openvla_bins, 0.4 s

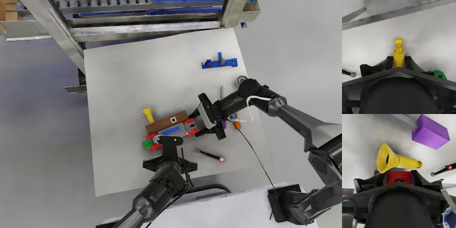R 84 39 747, -66 46 60, 38 89 -26, 50. L -2 152 719, 0 0 100, -100 -5 0, 17. Camera 750, 1 -27 -96

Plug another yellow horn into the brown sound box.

128 128 128 128 128 128 23 131 97 73 146 150 113 0
